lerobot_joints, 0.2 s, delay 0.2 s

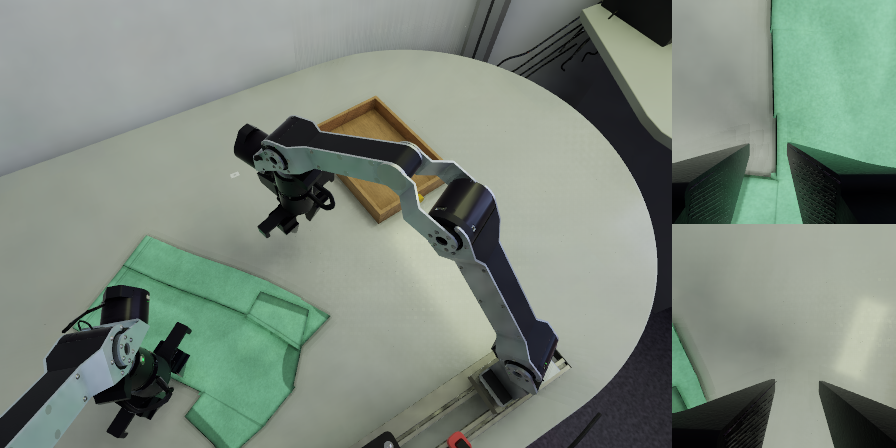R joints 24 129 106 -63 4 8, 417 -121 73, 7 -3 -100, 27 -96 5, 34. L joints -18 100 54 -43 -1 -56, 268 201 37, 1 0 -100, 59 -81 0, 30. Camera 50 14 733, 43 -25 -87, -50 -86 0
{"right_j1.pos": 24.1, "right_j2.pos": 128.8, "right_j3.pos": 106.2, "right_j4.pos": -62.9, "right_j5.pos": 3.8, "right_j6.pos": 8.2, "right_grip.pos": 39, "left_j1.pos": -17.7, "left_j2.pos": 100.1, "left_j3.pos": 54.3, "left_j4.pos": -42.7, "left_j5.pos": -1.0, "left_j6.pos": -55.5, "left_grip.pos": 34}

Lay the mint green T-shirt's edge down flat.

{"right_j1.pos": 16.8, "right_j2.pos": 129.4, "right_j3.pos": 108.7, "right_j4.pos": -65.2, "right_j5.pos": 2.4, "right_j6.pos": 4.8, "right_grip.pos": 45, "left_j1.pos": -17.2, "left_j2.pos": 100.8, "left_j3.pos": 54.6, "left_j4.pos": -42.7, "left_j5.pos": -0.8, "left_j6.pos": -55.4, "left_grip.pos": 35}
